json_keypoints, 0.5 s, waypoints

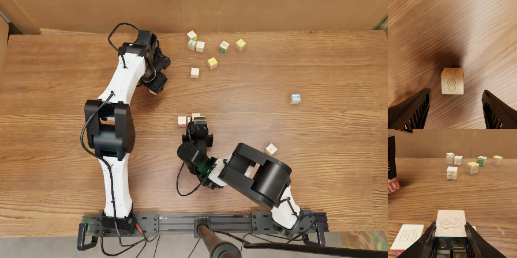R 345 22 52, 97 1 -25, 1 -100 0, 29. L 486 175 60, 15 -6 -99, -52 -86 -3, 55. Camera 26 37 893, 32 -1 -95, -1 -100 0
{"right": {"points": [229.2, 21.0, 82.0, 345.0, 47.1, 51.8, 345.6, -2.2, 51.7]}, "left": {"points": [467.5, 182.4, 178.7, 466.4, 143.5, 59.2, 505.0, 207.3, 61.4]}}

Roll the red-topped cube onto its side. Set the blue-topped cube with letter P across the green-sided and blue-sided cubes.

{"right": {"points": [229.2, 21.0, 82.1, 345.1, 41.9, 51.9, 345.5, 2.9, 51.7]}, "left": {"points": [469.2, 185.1, 179.7, 470.1, 144.5, 61.0, 507.1, 208.3, 62.3]}}
